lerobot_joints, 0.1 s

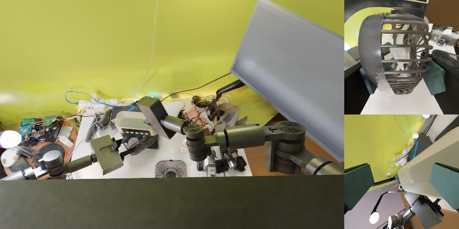R joints 145 -101 -10 76 1 -46 -17, 431 120 285, 56 64 -52, -34 -39 -85, 82. L joints -83 -59 137 -93 -119 10 107, 362 201 118, 51 -78 -37, -84 -55 0, 52. Torso joints 15. Base. Camera 75 0 836, 53 0 -85, -1 -100 -1
{"right_j1.pos": 145.1, "right_j2.pos": -101.0, "right_j3.pos": -10.5, "right_j4.pos": 76.0, "right_j5.pos": 1.2, "right_j6.pos": -46.3, "right_j7.pos": -17.5, "right_grip.pos": 100, "left_j1.pos": -83.0, "left_j2.pos": -58.9, "left_j3.pos": 137.0, "left_j4.pos": -92.9, "left_j5.pos": -119.0, "left_j6.pos": 10.4, "left_j7.pos": 106.5, "left_grip.pos": 63, "t1.pos": 14.7, "forward.pos": 0.0, "left.pos": 0.0, "turn_left.pos": 0.0}

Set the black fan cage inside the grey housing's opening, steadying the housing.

{"right_j1.pos": 145.1, "right_j2.pos": -100.9, "right_j3.pos": -10.5, "right_j4.pos": 76.0, "right_j5.pos": 1.2, "right_j6.pos": -46.2, "right_j7.pos": -17.5, "right_grip.pos": 100, "left_j1.pos": -84.6, "left_j2.pos": -59.7, "left_j3.pos": 138.4, "left_j4.pos": -92.1, "left_j5.pos": -119.0, "left_j6.pos": 9.0, "left_j7.pos": 105.9, "left_grip.pos": 44, "t1.pos": 14.7, "forward.pos": 0.0, "left.pos": 0.0, "turn_left.pos": 0.0}
